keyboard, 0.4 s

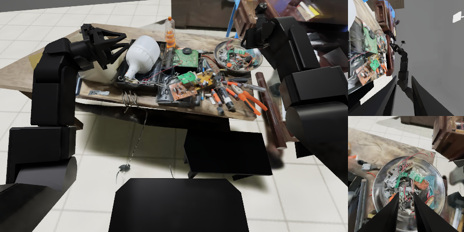R 311 367 576, -12 73 67, 98 0 18, 27. L -145 245 394, 92 -6 38, -1 -99 -12, 28. Base. Camera 475, 0 86 50, 100 0 0

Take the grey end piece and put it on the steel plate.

R> a4 r23 s9 i2 z2 L> z2
